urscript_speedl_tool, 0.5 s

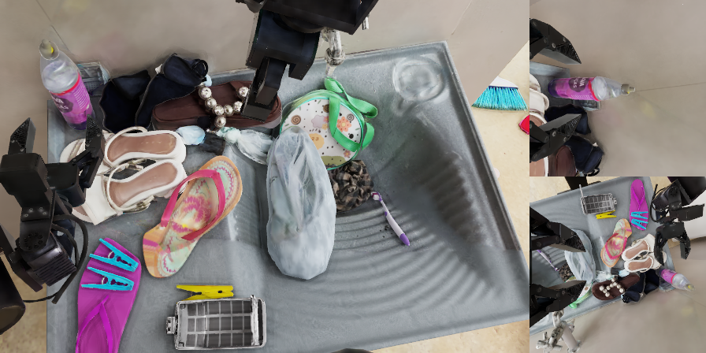R -11 432 281, -21 97 15, 17 -11 98, 52. L -342 632 349, -17 21 96, 98 13 15, 88. Camera 769, 0 93 36, 100 0 0

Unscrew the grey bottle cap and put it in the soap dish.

speedl(in_tool([0.000, 0.000, 0.000, 0.00, 0.00, 0.00]), a=5) # right
rq_move(126) # right
speedl(in_tool([-0.017, 0.001, 0.120, 0.00, 0.00, 0.00]), a=5) # left
rq_move(38) # left
